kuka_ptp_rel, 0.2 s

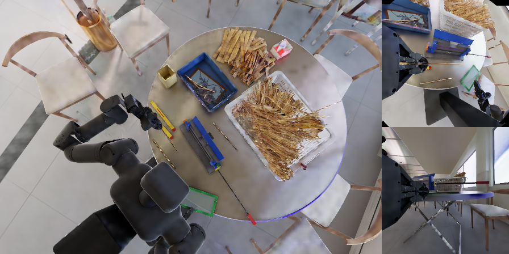R joints 45 -17 30 -65 -111 -16 83, 42 -209 8, 99 17 0, 0 0 -100, 3. L joints 55 35 46 -146 -6 1 -83, 198 285 242, 16 -50 -85, -97 5 -22, 5. Camera 182 -24 1450, 13 16 -98, 78 -62 0

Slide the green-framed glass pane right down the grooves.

R: PTP_REL {A1 2.70, A2 -1.28, A3 -0.28, A4 -4.81, A5 0.44, A6 -1.26, A7 -1.69}
R: GRIP(0.0)
L: GRIP(0.0)
